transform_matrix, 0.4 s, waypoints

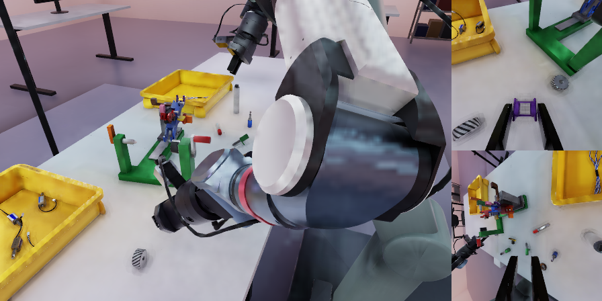R 291 -271 207, 25 56 -79, 0 -82 -58, 17. L 221 269 51, 67 -25 -70, -38 -93 -3, 36. Camera -87 676 538, 33 -77 -54, -92 -39 -1
right matrix: 0.969 0.003 0.246 0.291 -0.139 -0.818 0.559 -0.271 0.203 -0.576 -0.792 0.207; gripper: 0.017
left matrix: 0.641 -0.376 0.669 0.221 -0.287 -0.926 -0.246 0.269 0.712 -0.034 -0.701 0.051; gripper: 0.036

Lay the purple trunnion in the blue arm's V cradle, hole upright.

right matrix: 0.969 0.003 0.246 0.291 -0.140 -0.817 0.559 -0.271 0.203 -0.576 -0.792 0.207
left matrix: 0.539 -0.629 0.560 0.283 -0.466 -0.777 -0.424 0.193 0.702 -0.033 -0.712 0.154; gripper: 0.000
